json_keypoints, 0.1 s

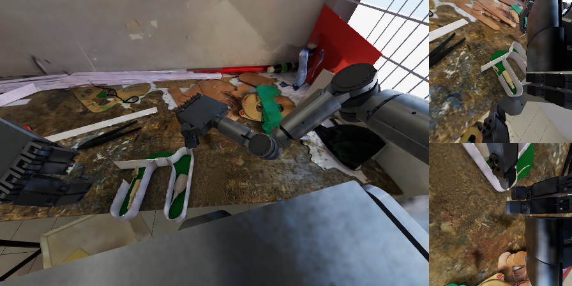R 410 -35 121, -4 -5 -100, -97 24 3, 10, tips -109 -58 136, -103 -71 131, -75 -83 130, -51 -80 42, -35 -101 41. L 280 339 197, 28 -10 -95, -2 -99 10, 78, tips -109 43 150, -142 126 148, -119 145 148, -47 84 39, -29 104 41. Base. Head -14 52. Camera 34 -16 568, 59 -15 -79, -25 -97 0
{"right": {"points": [414.6, -28.6, 240.4, 424.2, -38.5, 120.3, 395.3, -31.2, 121.1], "thumb": [-109.3, -58.2, 135.9], "index": [-103.2, -71.2, 131.5], "middle": [-75.3, -82.6, 129.6], "ring": [-51.3, -79.9, 42.1], "little": [-34.7, -101.2, 40.9]}, "left": {"points": [246.3, 351.4, 311.6, 278.9, 289.9, 202.2, 280.4, 387.8, 191.9], "thumb": [-108.7, 42.7, 150.0], "index": [-142.2, 125.8, 148.4], "middle": [-118.8, 144.9, 148.3], "ring": [-47.2, 84.0, 39.4], "little": [-28.5, 103.6, 40.7]}, "base": [0.0, 0.0, 0.000], "head": [-0.251, 0.901]}

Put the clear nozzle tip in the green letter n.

{"right": {"points": [412.3, -25.8, 241.1, 420.6, -35.5, 120.9, 392.6, -28.8, 121.9], "thumb": [-109.0, -57.6, 136.4], "index": [-103.9, -71.8, 131.4], "middle": [-75.1, -82.3, 129.4], "ring": [-51.6, -80.1, 41.4], "little": [-34.9, -101.3, 40.6]}, "left": {"points": [246.4, 351.3, 311.6, 278.8, 290.5, 202.0, 280.4, 387.1, 191.9], "thumb": [-108.7, 43.0, 149.9], "index": [-142.0, 125.6, 148.4], "middle": [-118.5, 144.6, 148.3], "little": [-28.6, 103.6, 40.6]}, "head": [-0.249, 0.898]}
